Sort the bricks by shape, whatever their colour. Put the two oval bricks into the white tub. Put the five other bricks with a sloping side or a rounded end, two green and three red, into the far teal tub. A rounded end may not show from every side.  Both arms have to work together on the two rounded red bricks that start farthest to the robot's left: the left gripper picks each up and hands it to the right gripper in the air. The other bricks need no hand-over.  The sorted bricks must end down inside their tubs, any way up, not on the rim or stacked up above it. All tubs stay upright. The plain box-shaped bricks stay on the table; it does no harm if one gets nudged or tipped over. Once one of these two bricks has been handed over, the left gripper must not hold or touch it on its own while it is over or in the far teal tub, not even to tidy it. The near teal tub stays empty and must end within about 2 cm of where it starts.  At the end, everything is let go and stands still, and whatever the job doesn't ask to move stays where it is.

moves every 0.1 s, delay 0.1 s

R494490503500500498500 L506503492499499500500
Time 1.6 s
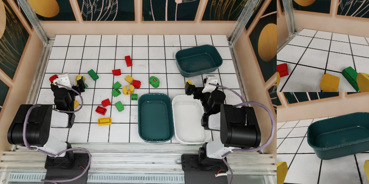C561 R571713384485519597598514512093 L412711387481517597598496520093

R488481506500500497500 L512506485497499499500
R479479508495496493500 L521501483492504500500
R475480511491493490500 L525492487489508501500
R474493510485491487500 L524491486485509502500
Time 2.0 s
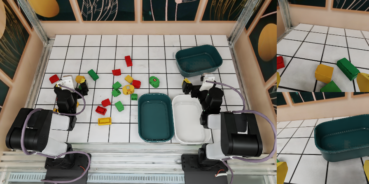C561 R565709385481521596598512516093 L417712383485522596599497516093

R472508506479490486500 L525503485479510502500
R473523502476490485494 L526515481474511503494
R475528500475490485494 L525520477471511503494
R477527500476490485491 L526520475470512503493
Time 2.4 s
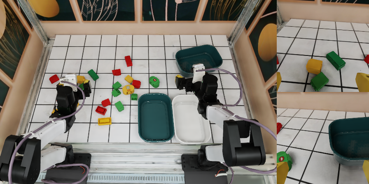C561 R555707388473538589596505527090 L424709379492535593600501508089

R476527500476490485494 L526516474471512502500
R475523499477489484492 L526516473472512502493
R474519498478488484495 L525516472473511501495
R475517498479487484492 L523517472473510501494
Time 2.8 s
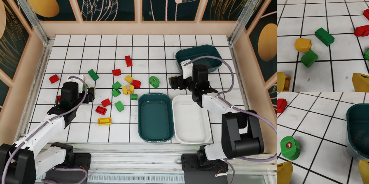C561 R546712390469559575592501538079 L431713372501559581600505495081

R475518496479487484494 L521517473473509501500
R476519495478487484494 L521516473473509501500
R476519493478487484500 L522514471473510502500
R478518492478487484500 L523510470474510501500
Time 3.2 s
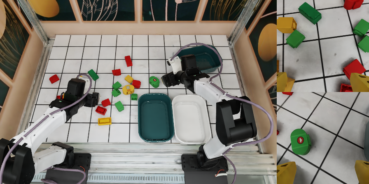C561 R536715392468575557586498551071 L437717366505577564599506484076

R479519491478487483500 L523509470474510501500
R480519490477487484500 L519509470475509502500
R483519488478489485500 L515509472477508503500
R489517486481491487500 L511507475480506503500
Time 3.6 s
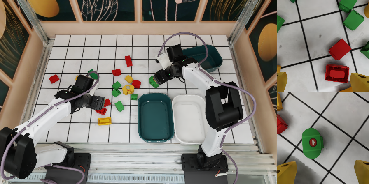C561 R527719395471587539578499562070 L444720359508589544596504473076

R494515486486493490500 L510505481486504502500
R497513490490495493500 L509504486491503500500
R498511494494497495500 L509503489495502499500
R496509497496497496500 L509503492497501499500
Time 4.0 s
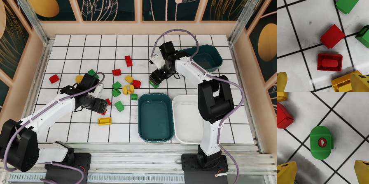C561 R524722393474593527575501567070 L446722355507594533595504468076

R494508499497497497500 L509504493497501499500
R493507501497497497500 L508505494497501499500
R495506501497498497500 L506505495497500499500
R497505499497498497500 L505504496
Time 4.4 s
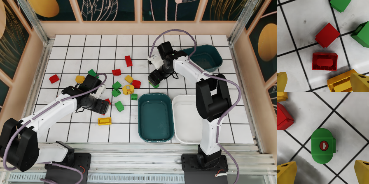C561 R522723394474593526574502567070 L448722354508594532594503467076

R499504497497498497500 L504503496
R499504496497498497500 L503502497
R499505496497498497500 L503500497499500498500
R499505496497498497500 L503500497
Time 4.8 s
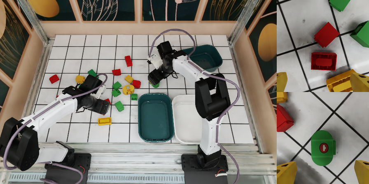C561 R522724395475593525573502568070 L449723354508595532595503468076

R500505496497498497500 L503501497
R500505496498498497500 L503500497
R500504496498498497500 L503500497
R500504496497499497500 L503500497
R500504496498499497500 L503501497
R500504496498499497500 L503501497
R500504496497499497500 L503501497
R500504496497499497500 L502500498
R500504496497499497500 L502500498
R500504496498499497500 L502501498
R500504496498499497500 L502500498
R500504497498499498500 L502500498
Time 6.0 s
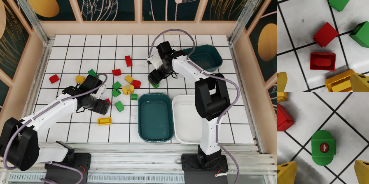C561 R522724394475594525573501568070 L449723354509595531595502468076

R500504497498499498500 L502500498
R501504497498499498500 L502500498
R501504497498499498500 L502500498
R501504497498499498500 L502501498
R501504497498499498500 L501500498
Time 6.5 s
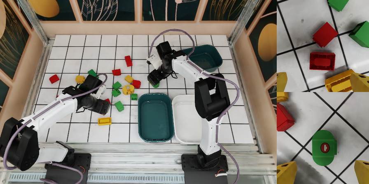C561 R521724394475594525573501568070 L449723354509595531595501468076

R501504497498499498500 L501500498
R501503498
hold
hold
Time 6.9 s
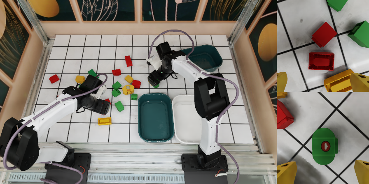C561 R522725393476594523573502568070 L449723354509595531595501468076

hold
hold
hold
hold
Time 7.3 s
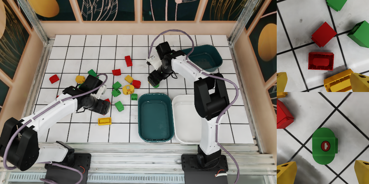C561 R522725394476594523573501569070 L450723354510595531595501468076

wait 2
R496513504501502501500 L503514504501503500500
R493523508502504502500 L506526508502505500500
R492526509503504502500 L507527510503506500500
R494529508503505502500 L507526512503505500500
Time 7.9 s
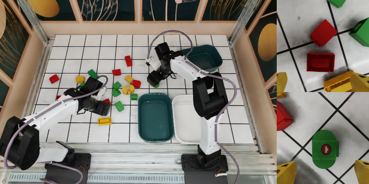C561 R521728394477594523573501569070 L450727353510595530594501467076

R496527507503505502500 L506520514504504500500
R497525507503504502500 L505518513504504500500
R498520506502504502500 L503515511503503500500
R498517505502503502500 L503513510503503500500
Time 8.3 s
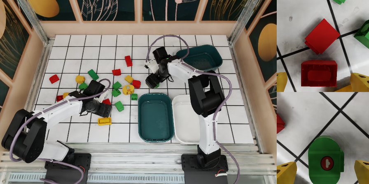C561 R519735396477594524574500568070 L451734355510594531594501465076

R498515504502503502500 L502512509502502500500
R499515502502503502500 L501512508
R499516501501503502500 L500512507
R499515501501503502500 L500511506
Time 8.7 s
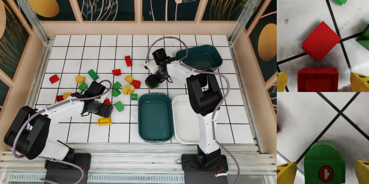C561 R519738397477594526574500567070 L451737356511594532594501465076

R499512501501503502500 L500508505
R500509500500503501500 L500506504
R500505499500501501460 L500504503500501501460
R501502498499500500460 L500503502500500500460
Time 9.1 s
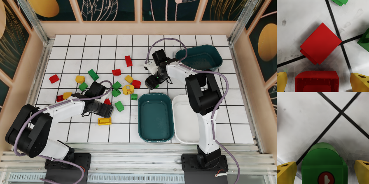C561 R519740397476594526574500567061 L452738356512594533593501465066

R501501498499500500460 L499504502499500500460
R501501498499501500460 L499504502499500501460
R501501498499501500460 L499504502500500501460
R501501498499501500460 L499504502500500501460
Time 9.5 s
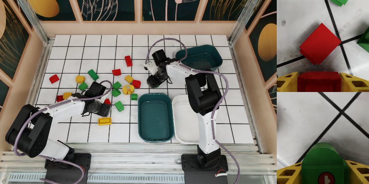C561 R519740397476594526574500567043 L452738356512594533593501464047

R501501498 L499503502
R501501498 L499504502
R501501498 L499504502
R501501498 L499504502
R501501498 L499503502
R501501498 L499503502
L499504502
L499504502
L499504502
R501482501502500501490 L498486504500499499490
R502463502505500502490 L498468505501499497490
R502448501505500502490 L502462509499498491490
R502435500507500501490 L506457514498498485490
R500434505509500502490 L506467511496498485490
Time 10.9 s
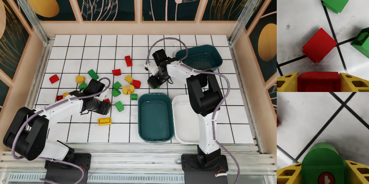C561 R520736395478595523574501567043 L452732358516593533594496466047

R507439499507501500490 L510478511493498483490
R513447490504501498490 L515483515491498481490
R523458481503501498490 L519483525493498478490
R530463476505501498490 L521484531495498477490
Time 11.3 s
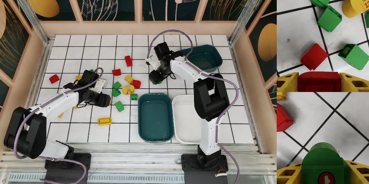C561 R522723393479594526575498567043 L455726363529591529593479470047

R530470478506501499490 L520485527498499480490
R533478476506501498490 L521483530499499479490
R535484477506500498490 L522481532499499478490
R531487480506500498490 L519482531499499480490
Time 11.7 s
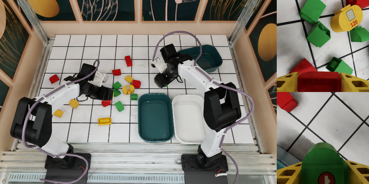C561 R529717383481594527576496565043 L460725369544586524589461474047

R530485480507499499490 L518482531499498480490
R530485479508499499490 L519481530499498479490
R529488478507499498490 L517482530499498480490
R529489478507498498490 L517482531498498479490
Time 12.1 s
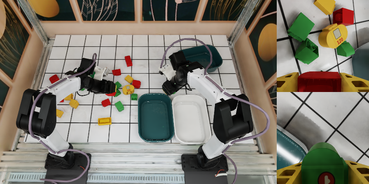C561 R538716373484595527576495565043 L465724376558579521582446479047

R530491477506498498490 L518481532498498478490
R530493477505498498490 L517481531499499479490
R530494474505498498490 L517480531499499479490
R530495472505498498490 L517479532499499478490
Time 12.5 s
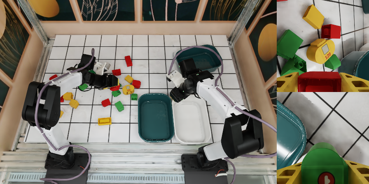C561 R545715365485595529576492564043 L469722382568570520573434484047

R528497473504498498490 L515480531499499479490
R528501473505498498490 L516479533498498477490
R528506473506498499490 L517478535498498476490
R521507479506498500490 L514479530499499480490
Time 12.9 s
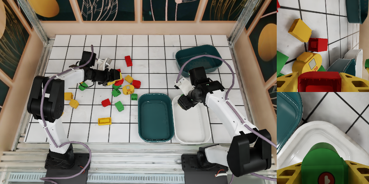C561 R553715356487594531576489564043 L473720389579559519561422490047

R512516493507497499490 L514478531499499479490
R503526505507496498490 L515477533499499477490
R501526510507496498490 L513479531500499480490
R499523514508497498490 L514480530500499480490
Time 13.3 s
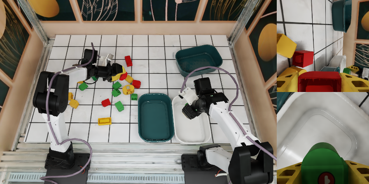C561 R559724348490595530576488564042 L479718397588543518544410497047

R499518518510497498490 L515478528501499481490
R499519517510497498490 L516477528502500481490
R499514515509497499490 L512479524503500485490
R498508516509498500490 L512480521502501488490
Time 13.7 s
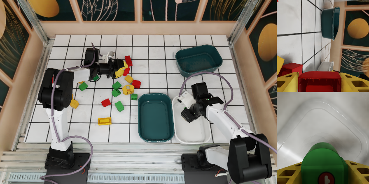C561 R560732348492595529575487565042 L483717404593530521530405503047

R498504516509498500490 L512481518502502490490
R498504514508498500490 L512484517502502492490
R498504512507498500490 L510488514501502493490
R498503511506498500490 L509490513501502494490
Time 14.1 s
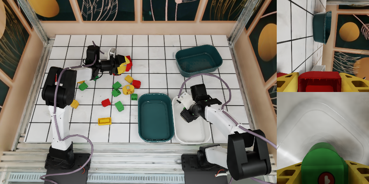C561 R559735349492595531575485564042 L485714408595523522522403506047

R498502510506498500490 L508491512501502495490
R499501510506498500490 L507491509502502496490
R499499509506498500490 L505492506503502497490
R499497509505498500518 L504496503503502498490
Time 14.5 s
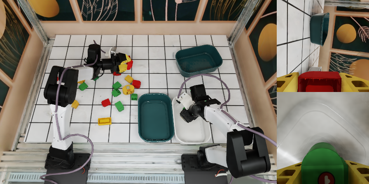C561 R559736350492594532575485564042 L487713410595521522520402509047

R499496508505498500518 L503499502503502499490
R499496508505498500516 L503499502503502499490
R499496508505498500500 L502499502503502499490
R499496508505498500500 L502499502503502499490
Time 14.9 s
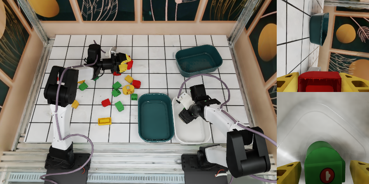C561 R559736350492594532575485564059 L487713410595521522519402509047

R499496508505498500500 L502499502503502499490
R499496508505498500500 L503499502503502499490
R499496506504498500500 L502499502503502499490
R500497504 L502499502503502499490
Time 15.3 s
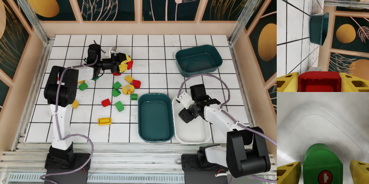C561 R559736351491594534574484565059 L487713410595521521519402509047

R500498503 L502499502503502499490
R500498503 L502499502503502499490
R500498502 L502498502503502499490
R500498502 L502497502503502499490
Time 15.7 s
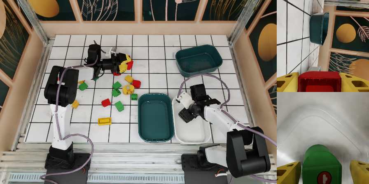C561 R559736351491594534574483566059 L487714410596521521519402509047

R500498502 L502496503503501499490
R500498502 L502495503503501499490
R500498502 L501495503
R500498502 L501496502
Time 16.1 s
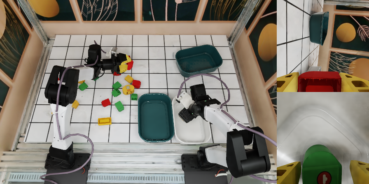C561 R559736352491594534573483566059 L487714410596520520519402508047

R500498502 L501496502
R500498501 L501496502
L501496502
L501496502
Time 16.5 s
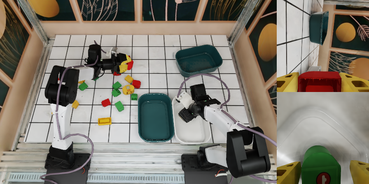C561 R559736352491593535573482566059 L487714410596520520518402508047

L501497502
L501498501
hold
hold
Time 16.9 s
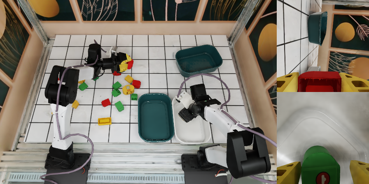C561 R559735352491593536573482566059 L487713411596519520518402507047

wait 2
R500484498501500503500
R498467498502499506500
R496451495503495513500
R494443495503491518500
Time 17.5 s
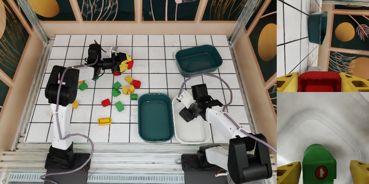C561 R559730352489591539573480565059 L488713411596519520518402507047

R482456503502487520500
R468472510501484520500
R464486512499485518500
R461487518500486519500
